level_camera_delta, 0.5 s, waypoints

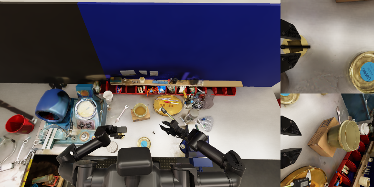R 181 1230 323, -58 65 50, 66 1 75, 28. L -187 1345 257, 26 97 0, 1 0 -100, 30. Camera 1402, 0 89 45, 100 1 0

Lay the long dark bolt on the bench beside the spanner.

R500500500500500500501 L500514500500500500499
